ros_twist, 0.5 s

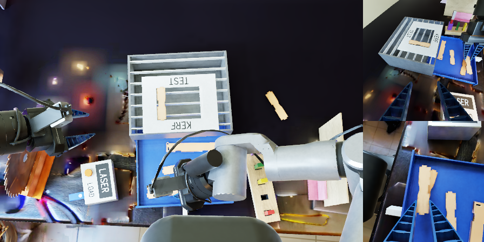R 234 17 44, -10 41 -91, 97 25 0, 21. L 364 226 187, 28 -75 -60, -94 -34 0, 45. Camera 134 2 1142, 25 1 -97, 2 -100 0

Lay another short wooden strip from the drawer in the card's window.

right_twist: {linear: {x: 0.036, y: 0.002, z: 0.049}, angular: {x: -0.01, y: 0.00, z: -0.42}}
right_gripper: {position: 0.014}
left_twist: {linear: {x: 0.000, y: 0.000, z: 0.000}, angular: {x: 0.00, y: 0.00, z: 0.00}}
left_gripper: {position: 0.046}
